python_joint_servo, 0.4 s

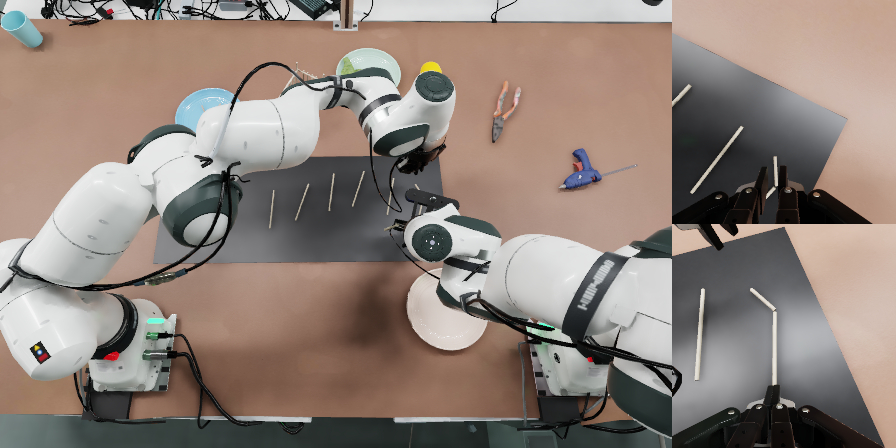R joints -56 -29 124 -152 -6 171 94, 268 -177 17, 42 -12 -90, -28 -96 0, 3. L joints -52 59 -15 -60 16 124 -96, 408 -176 89, 8 -10 -99, 47 -87 13, 15. Camera -105 33 1017, 36 0 -93, 1 -100 0
right.servo_j([-0.978, -0.510, 2.157, -2.661, -0.107, 2.984, 1.643])
right.gripper.move(0.003)
left.servo_j([-0.915, 1.022, -0.262, -1.040, 0.275, 2.160, -1.668])
left.gripper.move(0.015)

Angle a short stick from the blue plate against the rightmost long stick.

right.servo_j([-0.967, -0.503, 2.144, -2.663, -0.110, 2.978, 1.642])
right.gripper.move(0.022)
left.servo_j([-0.741, 0.798, -0.323, -1.426, 0.259, 2.265, -1.459])
